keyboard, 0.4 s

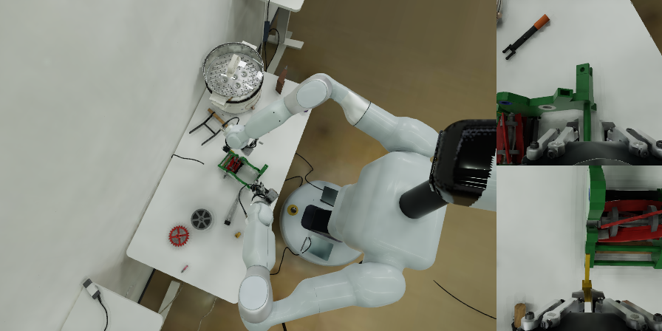R -111 1269 400, -22 96 16, -61 -1 -79, 10. L 48 1258 218, 2 80 60, 73 39 -56, 25. Camera 1336, 0 97 23, 100 0 0

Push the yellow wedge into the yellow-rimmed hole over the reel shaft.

R> a2 f1 s2 x10 L> f2 w1
